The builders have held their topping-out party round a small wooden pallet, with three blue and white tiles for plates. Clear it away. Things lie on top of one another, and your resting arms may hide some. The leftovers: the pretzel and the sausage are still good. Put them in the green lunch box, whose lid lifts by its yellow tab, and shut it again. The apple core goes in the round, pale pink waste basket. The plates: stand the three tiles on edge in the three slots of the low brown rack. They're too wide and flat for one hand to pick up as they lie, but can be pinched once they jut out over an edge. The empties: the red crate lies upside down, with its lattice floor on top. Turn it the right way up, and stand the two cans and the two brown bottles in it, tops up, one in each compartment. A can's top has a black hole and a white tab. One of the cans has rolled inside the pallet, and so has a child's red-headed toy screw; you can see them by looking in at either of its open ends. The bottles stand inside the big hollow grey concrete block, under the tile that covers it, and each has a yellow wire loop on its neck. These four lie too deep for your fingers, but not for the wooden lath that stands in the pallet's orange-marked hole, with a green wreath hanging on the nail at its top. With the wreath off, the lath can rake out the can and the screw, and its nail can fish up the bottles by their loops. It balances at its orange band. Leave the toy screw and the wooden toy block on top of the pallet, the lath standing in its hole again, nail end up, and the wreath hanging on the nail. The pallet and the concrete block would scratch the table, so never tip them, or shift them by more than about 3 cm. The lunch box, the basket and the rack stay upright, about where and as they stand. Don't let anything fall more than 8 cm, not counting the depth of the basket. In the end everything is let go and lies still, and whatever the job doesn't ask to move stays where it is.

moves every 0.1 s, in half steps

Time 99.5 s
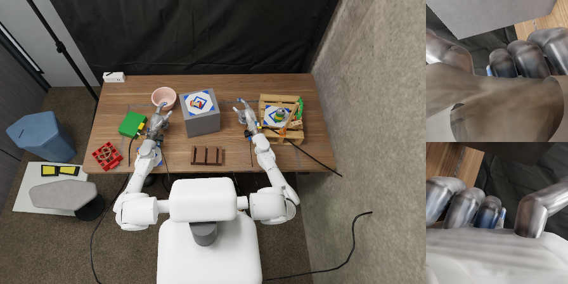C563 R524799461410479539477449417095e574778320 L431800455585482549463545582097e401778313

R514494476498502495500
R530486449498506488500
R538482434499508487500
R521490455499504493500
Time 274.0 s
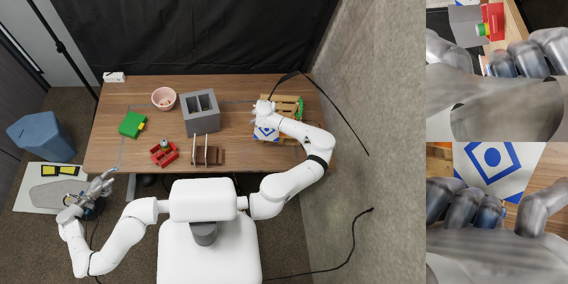C563 R556807443483596476433471432092e595718355 L368808357596494528483565574090e383758256

R488534514
R498530495
R496516483
R495504474
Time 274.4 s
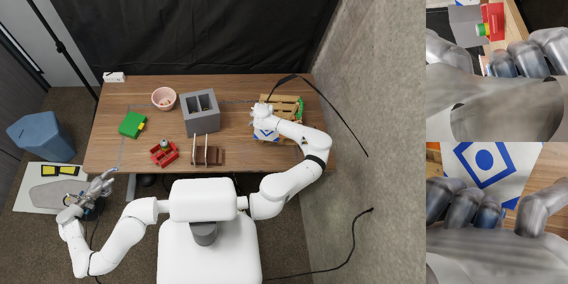C563 R555812441483596476433471432092e594721356 L368808357596494528483565574090e383758256

R496500472
R495500470
R493500469
R497500481
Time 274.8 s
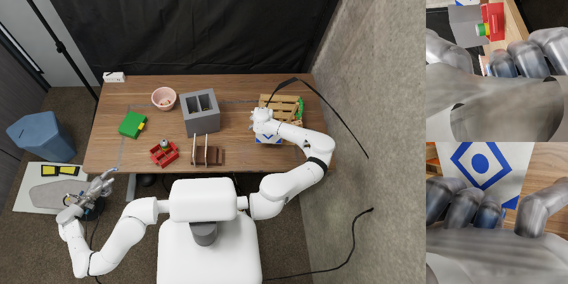C563 R554812436483595476433471432092e596721353 L368808357596494528483565574090e383758256

R499498493
R500468504
R501438509
R500448515
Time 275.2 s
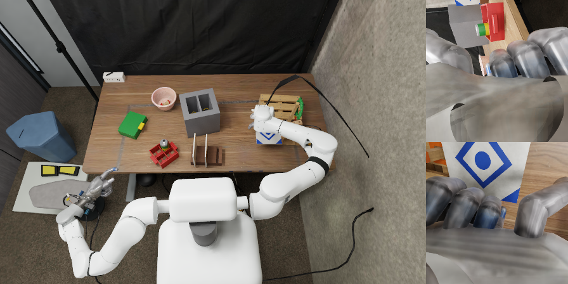C563 R554806436483595475433470432092e597718353 L368808357596494528483565574090e383758256

R501476509
hold
hold
hold
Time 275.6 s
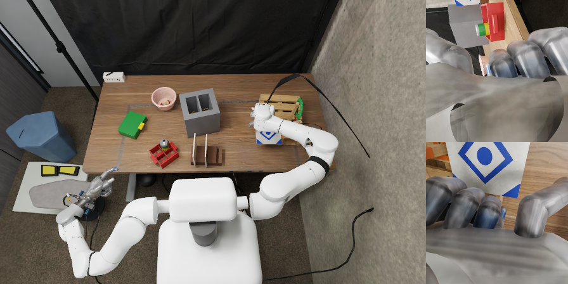C563 R554805436483595476433471432092e597718353 L368808357596494528483565574090e383758256

hold
Re500530494
Re499558487
R495508496e497572481
R494508493e493578480
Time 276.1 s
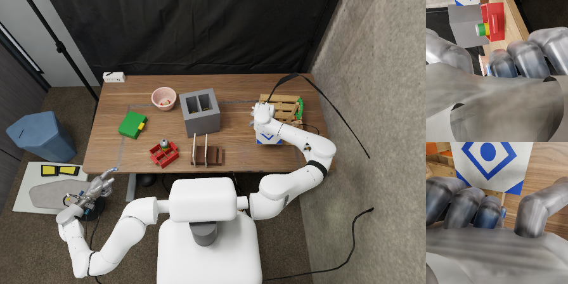C563 R555804438485596477433473431092e597725351 L368808357596494528483565574090e383758256

R495508491e489580478
R500510485497504503500
R505512483495504502500
R507504488
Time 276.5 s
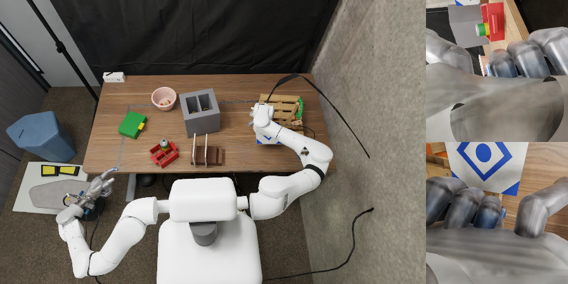C563 R554805437483596476433471431092e596732349 L368808357596494528483565574090e383758256

R507500494
R503500497
R504498500
R504496502
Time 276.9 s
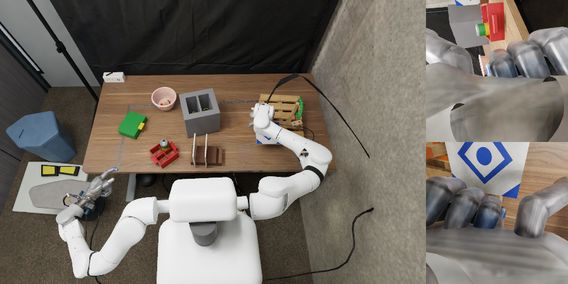C563 R554805436483595475433471432092e596734348 L368808357596494528483565574090e383758256

R504498502
hold
hold
hold
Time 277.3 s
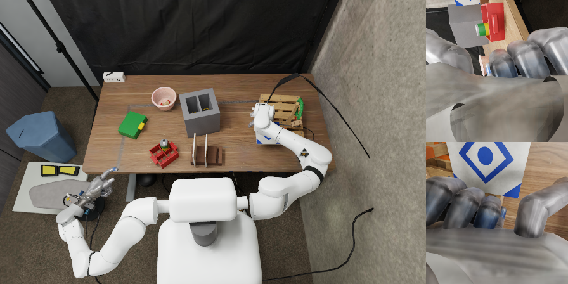C563 R554805436483596476433471432092e596735348 L368808357596494528483565574090e383758256

hold
R478500480497498512500
R456500460495496522500
R456498456496496524500
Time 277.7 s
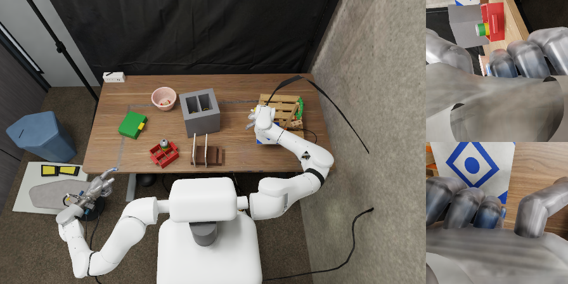C563 R548805431474593473437462432092e598736345 L368808357596494528483565574090e383758256

R457496458498494525496
R454496455497494527500
R459496459497496523500
R459496459497496523500
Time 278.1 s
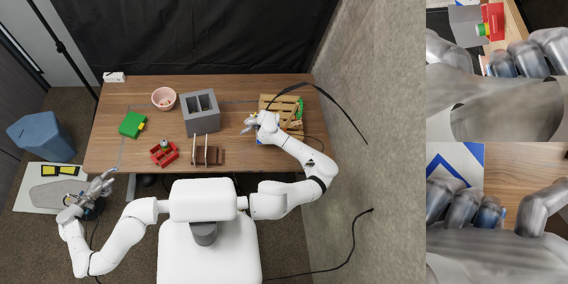C563 R538805422459586469448450431090e601739337 L368808357596494528483565574090e383758256

R454498455496494526500
R459498457496494524500
R461498458496496524494
R456500454496498526494
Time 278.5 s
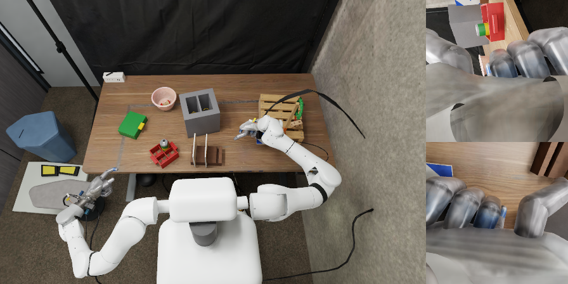C563 R528805413445575464461439431085e604743329 L368808357596494528483565574090e383758256

R466502462495498522500e502530460
R465502459495500524500e499534456
R457502452491502531500
R461504447487504531493
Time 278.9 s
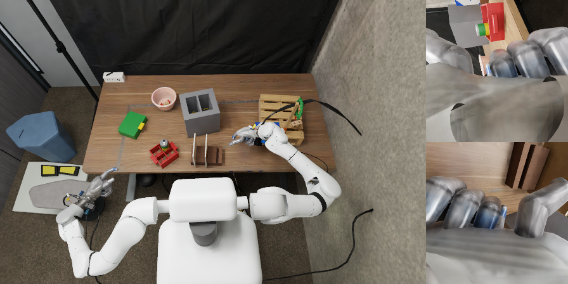C563 R520805403432561460475429435081e604749320 L368808357596494528483565574090e383758256

R470504453487508531493
R477506460486512529495
R484510461484514528500
R490508466483516525500
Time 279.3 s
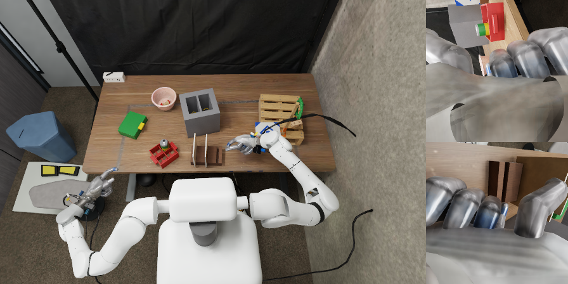C563 R514806395418541460486418444073e602756310 L368808357596494528483565574090e383758256

R496508468481518525500
R504510474478522521493
R509512478476524521493
R518510483477526519494
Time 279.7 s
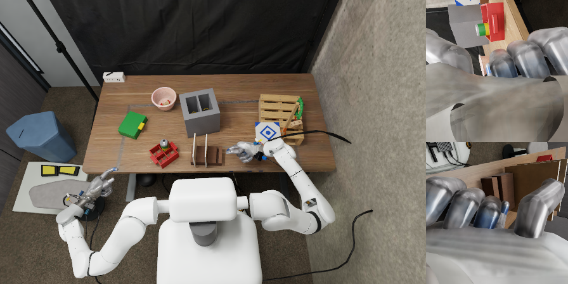C563 R514807390409523467493410457065e599761301 L368808357596494528483565574090e383758256

R521510485477526519500
R528510490480528518500
R533510494481530516500
R538510496481532514493
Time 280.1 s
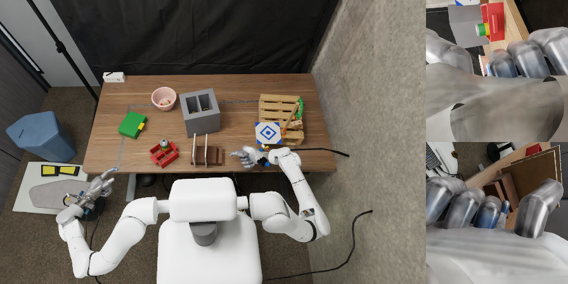C563 R519809387401506485498404474060e594767291 L368808357596494528483565574090e383758256

R541510500484532513493
R546510504486532512500
R549508507487534510500
R554508511487536510495
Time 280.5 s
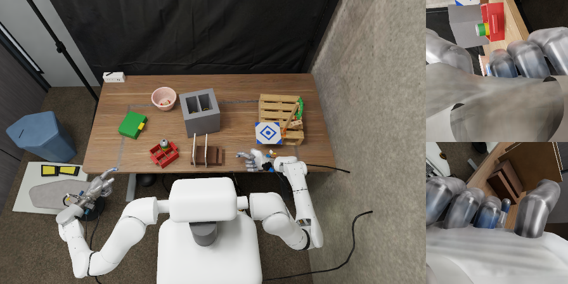C563 R528811388400497508501401484053e587771282 L368808357596494528483565574090e383758256

R556506512488536508495
R559506516489536506500e471512471
R560506518491536505500e471512475
R569512522490538502495
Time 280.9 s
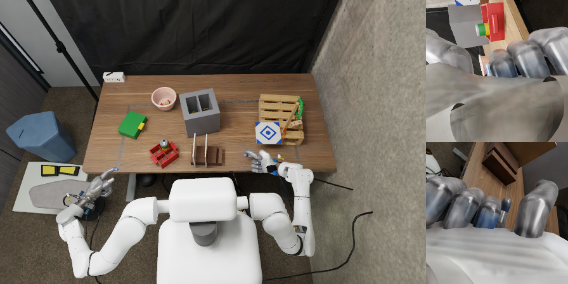C563 R539813392406494534503400491048e580775276 L368808357596494528483565574090e383758256

R569510522490540504495
R568502528494540504500e452524495
R569498531495538502500e456520501
R549502518496524500500
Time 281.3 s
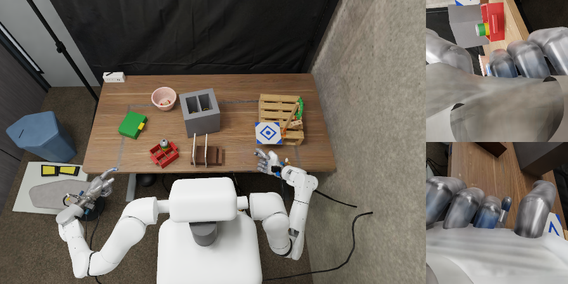C563 R552815396418495557503400496044e570780275 L368808357596494528483565574090e383758256

R546502519497524501500
R555504525495532502500e474512505
R541504517496522500500e494502500
R541504515496520498494
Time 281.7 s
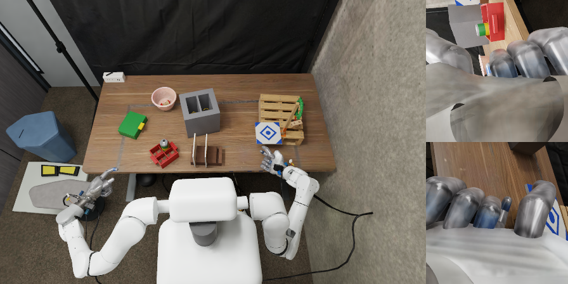C563 R561816399429497570503400499042e566781276 L368808357596494528483565574090e383758256

R543504516496524500494
R542502519497524503500e479508509
R524496514499514502500e509496495
R523504507496512498500
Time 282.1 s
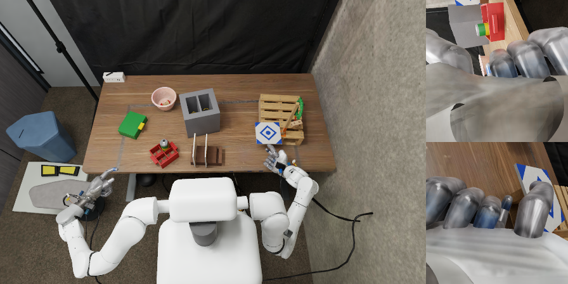C563 R568816402440498580504400500037e563783277 L368808357596494528483565574090e383758256

R517508505496510500500
R518502509499510502500e511494494
R518498509500510500500e524488484
R512506503496508498500
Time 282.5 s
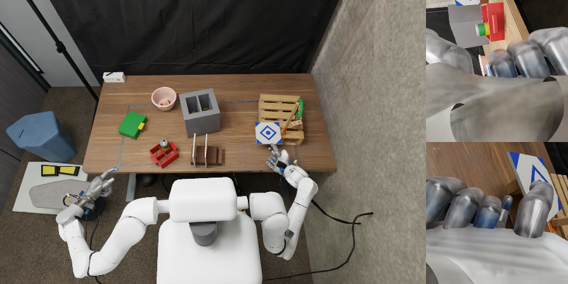C563 R572817404446499584505400501037e564782276 L368808357596494528483565574090e383758256

R506508500496506500500
R508502506497506501500e522490489
R511500509499506502500e530484484
R506506500
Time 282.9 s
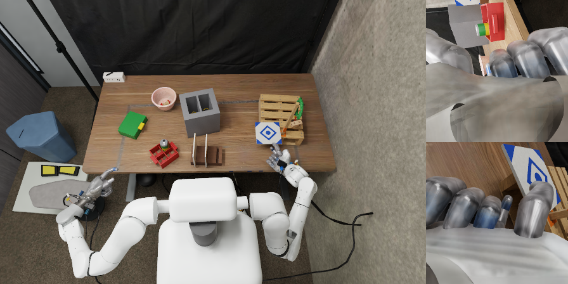C563 R574817405450499587505400502037e567780274 L368808357596494528483565574090e383758256

R497506497
R496500500
hold
Re509496495
Re507496494
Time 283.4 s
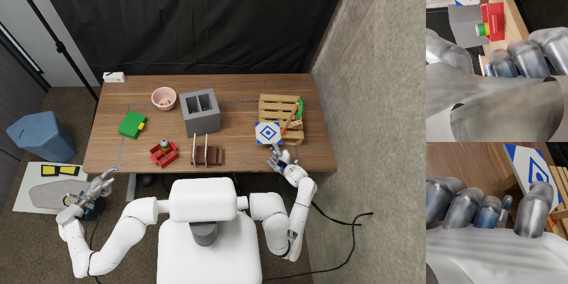C563 R574817405450499587505400502037e568780274 L368808357596494528483565574090e383758256

hold
hold
hold
R496502514
R492502529
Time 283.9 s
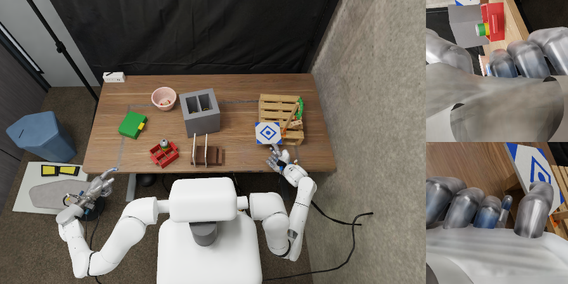C563 R574818406450500587505400503037e569780275 L368808357596494528483565574090e383758256

R488498538
R488496540e518500525
R488496540e521498524
R487498538
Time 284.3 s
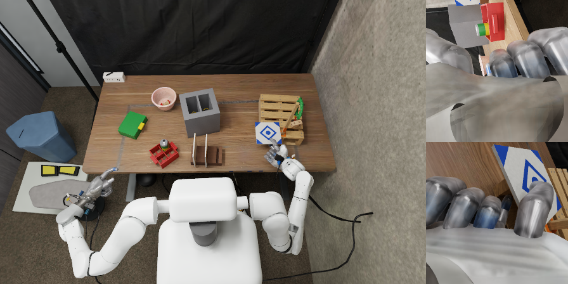C563 R572818413450500587505400503037e571781280 L368808357596494528483565574090e383758256

R490498524500500500464
R495496511500502500464
R498498504500502500493
hold
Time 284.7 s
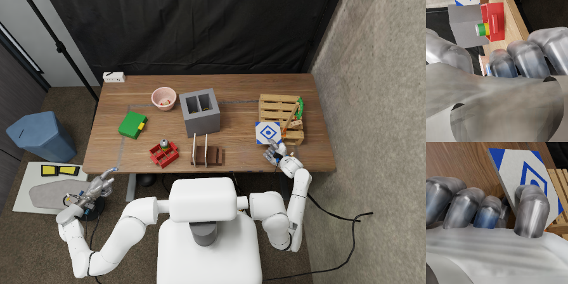C563 R571818415451501587505400503004e571781282 L368808357596494528483565574090e383758256

hold
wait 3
R496484498
R493468497
R493458497e516492493
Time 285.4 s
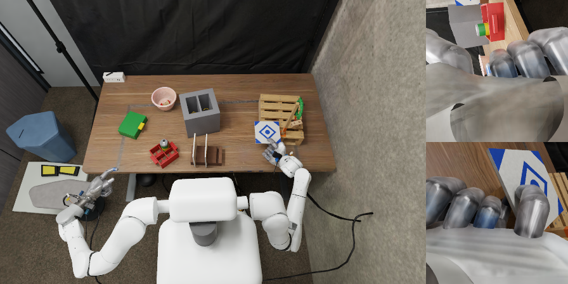C563 R569814415451500587506400503004e571781282 L368808357596494528483565574090e383758256

R494458498e524488490
R499478497
R499496497
hold
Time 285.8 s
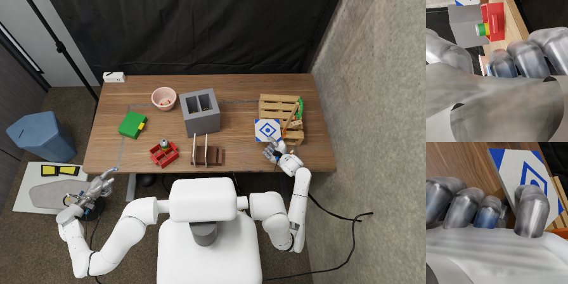C563 R569810415451500587505400503004e572780280 L368808357596494528483565574090e383758256

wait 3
R489492495514498488500
R477486493524498478500
R458482487529496477500
R456482486529494477500
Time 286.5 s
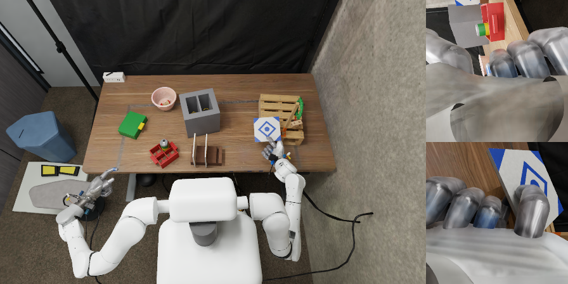C563 R567807414450494586488402486004e568779272 L368808357596494528483565574090e383758256

R456484486527494477500
R456486486527496477500
R454486485529496477500
R454490485529496477500
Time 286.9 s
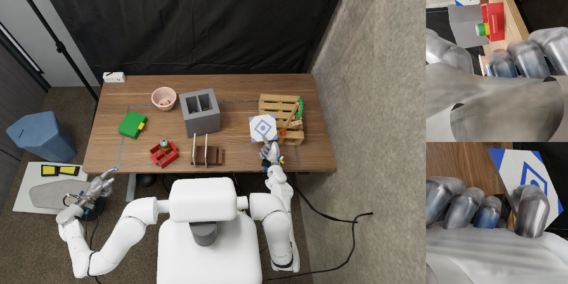C563 R561802413446486583469412465004e564776261 L368808357596494528483565574090e383758256

R457492484526496478500
R459496485526496478500
R462492488527496477500
R463494489526498478500
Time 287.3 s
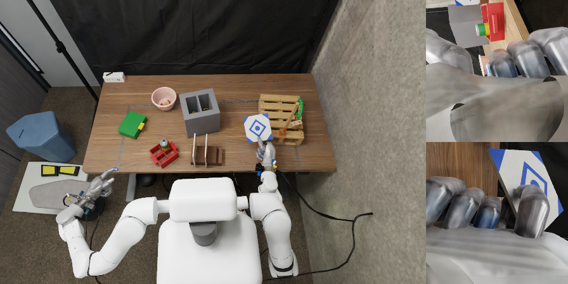C563 R554799411440480578455428447004e561775258 L368808357596494528483565574090e383758256

R467494491527498477500
R467494491527498477500
R469492491527498477500
R470490494527498477500
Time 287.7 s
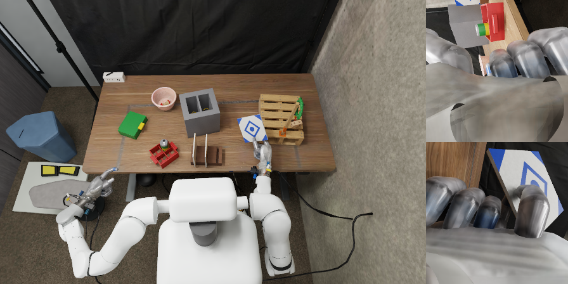C563 R547796409435477572445450433004e559777260 L368808357596494528483565574090e383758256

R472490495528498475500
R474488496530498475500
R476490496529498477500
R477490497528498475500
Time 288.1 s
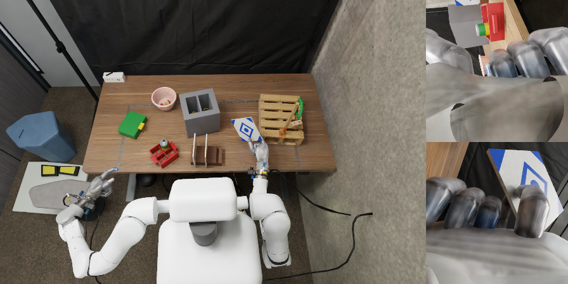C563 R541793407428475565439476424004e557780267 L368808357596494528483565574090e383758256

R477490497526498474500
R481490499526496474500
R486490498526496474500
R487490501525496471500e500514552
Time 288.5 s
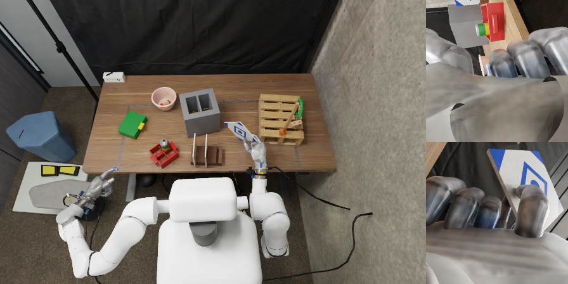C563 R535791405420479557441504419004e558783276 L368808357596494528483565574090e383758256

R488490502525496471500
R493488501524496473500
R494490504522496472500
R492490503523494471500
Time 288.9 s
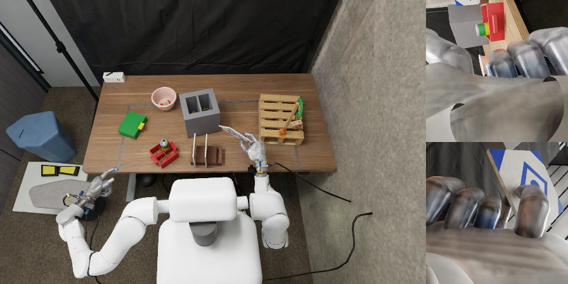C563 R529790404414488550449529419004e560785285 L368808357596494528483565574090e383758256

R495488502521494470500
R495488502521494470500e542492535
R495490502519492469500e548490531
R487492501517490468500
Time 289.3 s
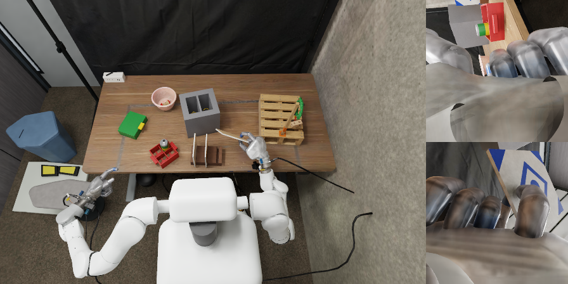C563 R526789404410503543464550421004e567784292 L368808357596494528483565574090e383758256

R483492499517490468500
R488490502517490468500
R490490502518490466500
R490490502516490466500
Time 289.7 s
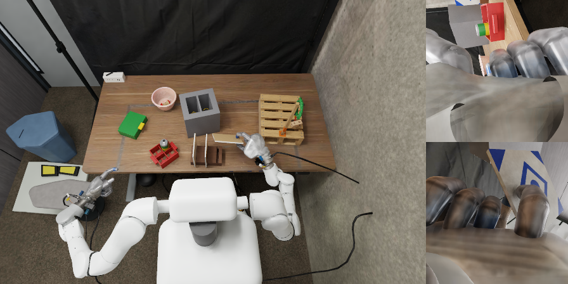C563 R522790403409521537485565425004e573782295 L368808357596494528483565574090e383758256

R490488502516490466500
R487490501516488466500e543478516
R487492501516488466500e543476516
R481494499516488466500
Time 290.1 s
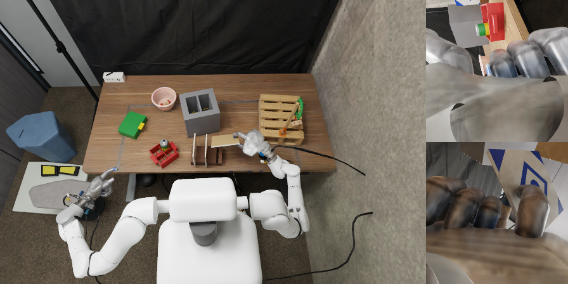C563 R520790403414540532509573432004e581778298 L368808357596494528483565574090e383758256

R479494498516488466500
R481492499516488466500
R484490502516488466500
R484490502516488466500
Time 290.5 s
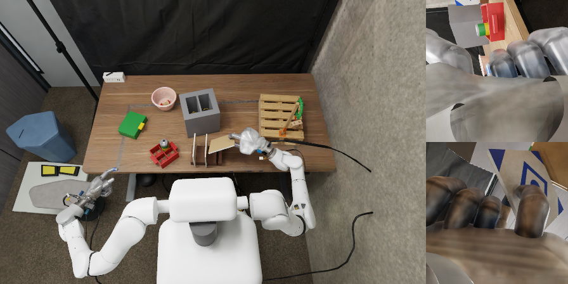C563 R515791402424558530533574441004e586774301 L368808357596494528483565574090e383758256

R484490502516490466500e537470515
R483490499518488466500e539466516
R478494495516486466500
R476496495515488465500
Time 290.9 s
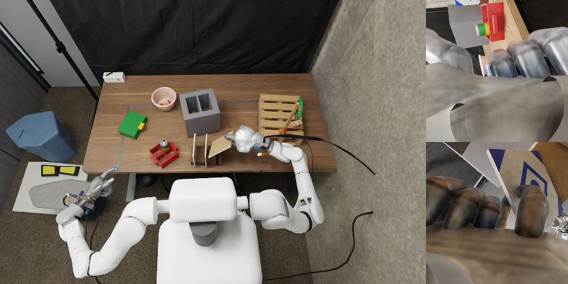C563 R512791402438572531556568452004e592768304 L368808357596494528483565574090e383758256

R477492497516488466500
R477492497516486466500
R479490498516486466500e526466530
R477490497517486464500e527462533
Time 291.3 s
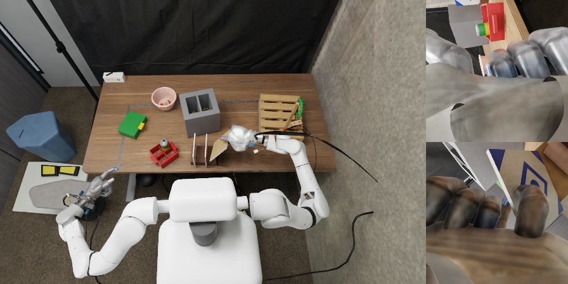C563 R509791401456583534576555464004e596763309 L368808357596494528483565574090e383758256

R476492496516486466500
R474492496516486466500
R474492496516486466500
R474492496516486467500e515460547
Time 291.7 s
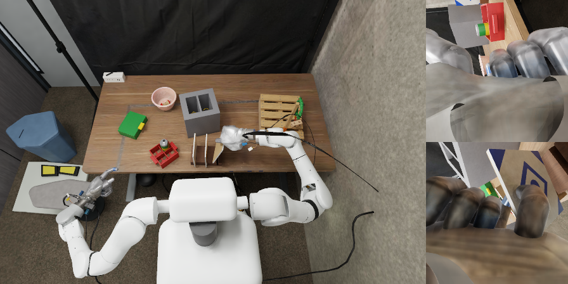C563 R505791401473588540589539475004e599759316 L368808357596494528483565574090e383758256

R474492496516486467500e515454554
R476496496515486465500
R474500494514486467500
R476502496515488469500
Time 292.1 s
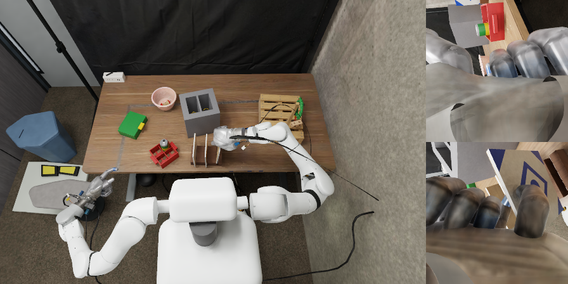C563 R502792400492588546597517485004e600752327 L368808357596494528483565574090e383758256

R480508496509492482500e501474535
R484510496505494493500e508474516
R496518498
R494516498
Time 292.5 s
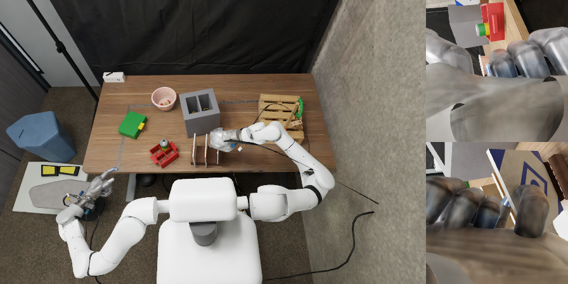C563 R500795400498586550599509489004e600749331 L368808357596494528483565574090e383758256

R494512498500498500500
R494512498501498498500
R494514498e502492505
R496508500e505488504
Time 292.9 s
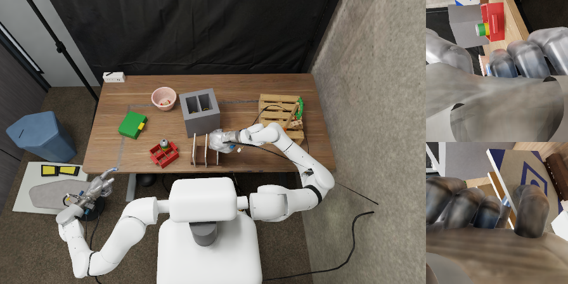C563 R499798399498586551599508490004e600749331 L368808357596494528483565574090e383758256

hold
R497498501
R497496501
R497496501
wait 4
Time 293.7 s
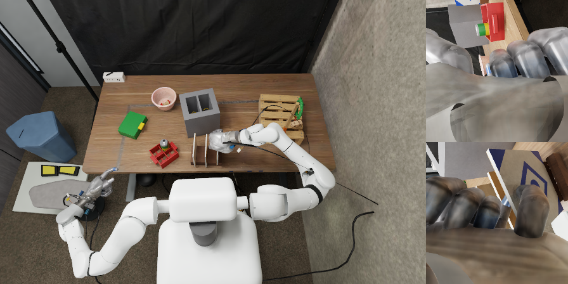C563 R499798399498586551599508490004e600748331 L368808357596494528483565574090e383758256

R500504500498500499500
R499512502496498498500
R499514502
R499514502
